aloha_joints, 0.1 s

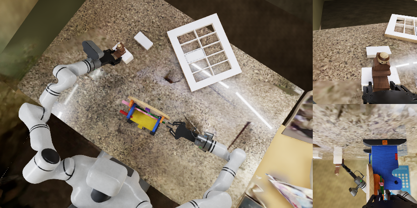R joints 39 81 -123 -33 -25 -98 245, 336 -105 143, -3 99 -15, -100 -4 -1, 13. L joints -26 -84 87 82 122 61 189, 527 307 67, 67 -21 -71, -29 -96 0, 48. Camera 292 -54 1163, 10 5 -99, 48 -88 1
[-0.446, -1.470, 1.511, 1.438, 2.133, 1.067, 3.297, 0.77, 0.672, 1.419, -2.148, -0.576, -0.438, -1.705, 4.278, 0.21]

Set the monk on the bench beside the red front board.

[-0.448, -1.465, 1.509, 1.430, 2.118, 1.068, 3.314, 0.08, 0.672, 1.419, -2.148, -0.576, -0.438, -1.705, 4.278, 0.20]
